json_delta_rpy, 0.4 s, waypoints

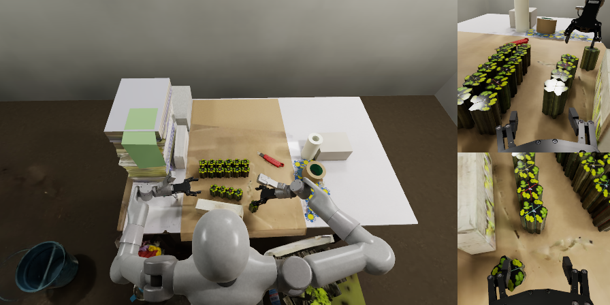R 393 -155 85, 20 68 -70, 96 -29 0, 71. L 454 153 78, 24 -95 -21, -96 -26 8, 71. Camera -98 -3 1229, 55 -1 -83, -1 -100 0

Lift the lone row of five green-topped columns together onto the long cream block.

{"right": {"position": {"x": 0.1, "y": -0.2, "z": -0.1}, "rotation": {"roll": 0.0, "pitch": 0.0, "yaw": 0.1}}, "left": {"position": {"x": 0.4, "y": -33.7, "z": -24.3}, "rotation": {"roll": 7.0, "pitch": -2.3, "yaw": -8.0}}}
